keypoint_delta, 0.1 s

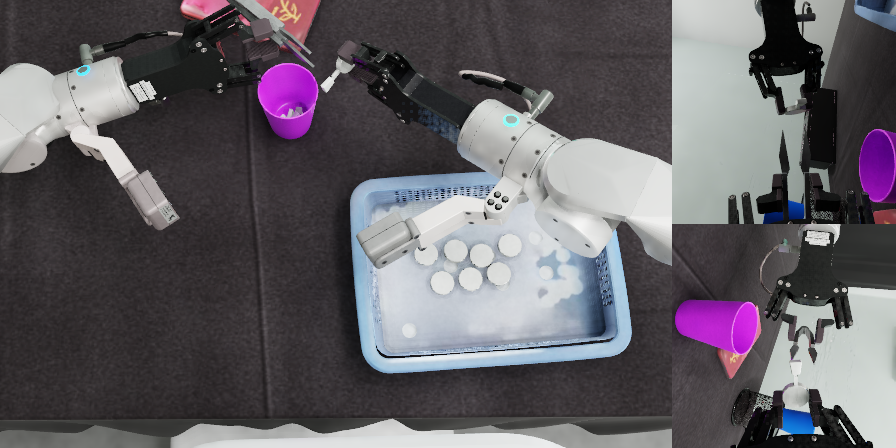R 33 686 336, -73 31 61, -30 -95 12, 25. L -55 699 365, 95 -8 31, 13 98 -13, 26. Camera 846, 2 97 25, 100 -2 0

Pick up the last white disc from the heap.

R490513489498472515512481514 L500500500500495501501504500
